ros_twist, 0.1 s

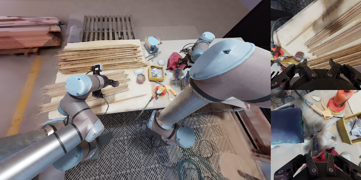R 532 -539 92, 0 0 -100, 45 89 0, 52. L 407 88 196, 50 -26 -82, 47 88 1, 87. Camera 92 -5 751, 37 -11 -92, -13 -99 6

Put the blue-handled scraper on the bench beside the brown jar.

right_twist: {linear: {x: 0.000, y: 0.000, z: 0.000}, angular: {x: 0.00, y: 0.00, z: -0.03}}
right_gripper: {position: 0.052}
left_twist: {linear: {x: 0.000, y: 0.000, z: 0.000}, angular: {x: 0.00, y: 0.00, z: 0.00}}
left_gripper: {position: 0.088}
